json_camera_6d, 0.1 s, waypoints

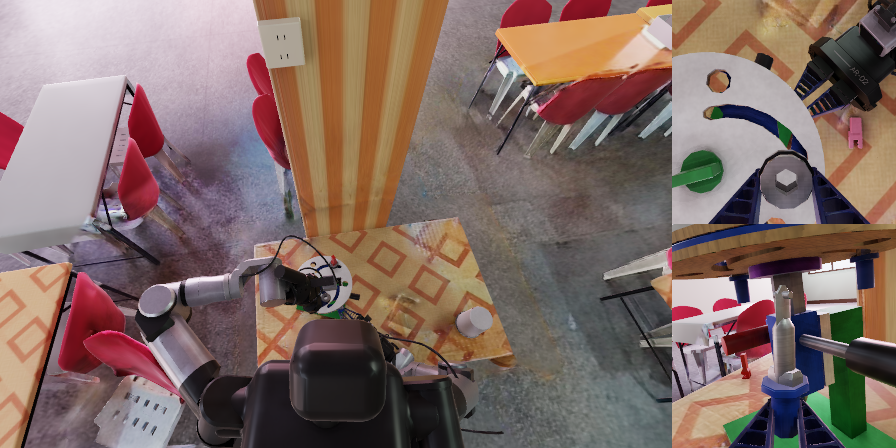R 20 331 1165, -71 -67 21, 68 -59 43, 16. L -36 250 1021, 52 35 78, 13 87 -48, 33. Camera 1314, -2 -48 -88
{"right": {"position": [0.020, 0.331, 1.165], "rotation": [0.159, -0.448, -0.880, 0.683, -0.593, 0.426], "gripper": 0.016}, "left": {"position": [-0.036, 0.250, 1.021], "rotation": [0.843, -0.354, -0.406, 0.134, 0.868, -0.479], "gripper": 0.033}}

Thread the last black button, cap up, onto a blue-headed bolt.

{"right": {"position": [0.013, 0.331, 1.166], "rotation": [0.143, -0.435, -0.889, 0.665, -0.624, 0.411], "gripper": 0.000}, "left": {"position": [-0.036, 0.250, 1.021], "rotation": [0.842, -0.354, -0.407, 0.133, 0.868, -0.479], "gripper": 0.000}}
